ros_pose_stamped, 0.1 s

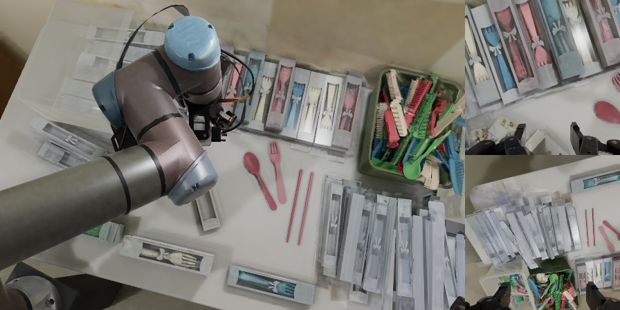R 371 -373 401, 44 1 -90, 4 100 3, 87. L 544 114 120, 0 0 -100, -12 -99 0, 55. Camera 310 -59 856, 24 11 -96, 42 -91 0
right_pose: {position: {x: 0.3706, y: -0.3729, z: 0.4007}, orientation: {x: 0.022, y: 0.974, z: 0.012, w: 0.227}}
right_gripper: {position: 0.0871}
left_pose: {position: {x: 0.5441, y: 0.1144, z: 0.1205}, orientation: {x: -0.998, y: 0.058, z: 0.001, w: 0.002}}
left_gripper: {position: 0.0548}

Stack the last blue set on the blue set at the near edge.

right_pose: {position: {x: 0.3707, y: -0.3729, z: 0.4008}, orientation: {x: 0.022, y: 0.974, z: 0.012, w: 0.227}}
left_pose: {position: {x: 0.6112, y: 0.0621, z: 0.0937}, orientation: {x: -0.996, y: -0.085, z: 0.001, w: 0.001}}
